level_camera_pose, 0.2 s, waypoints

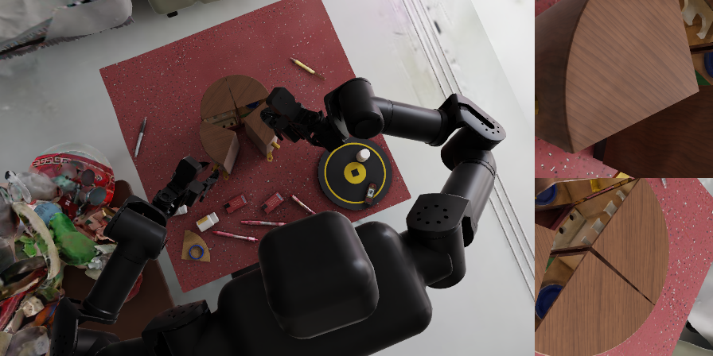R -3 1090 314, -56 75 36, 55 1 84, 0. L -164 1193 181, 41 76 50, 78 -1 -62, 27. Camera 1349, 0 99 13, 100 0 0
R499772328444575536555501584000 L459798295541576550578499438027

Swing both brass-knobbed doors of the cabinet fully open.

R492776331450577539561500579000 L454796294542577548575500434026
